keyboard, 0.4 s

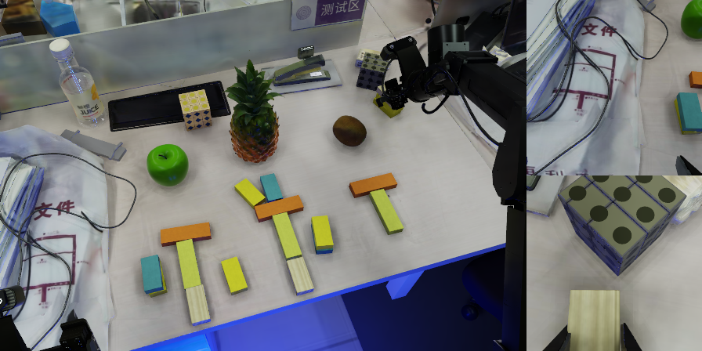R 279 679 696, -29 77 56, 89 0 45, 29. L -286 556 161, -22 57 79, 96 0 27, 87. Camera 720, 0 82 58, 100 0 0

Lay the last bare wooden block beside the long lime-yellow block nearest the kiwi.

R> a3 r15 s52 e1 x14
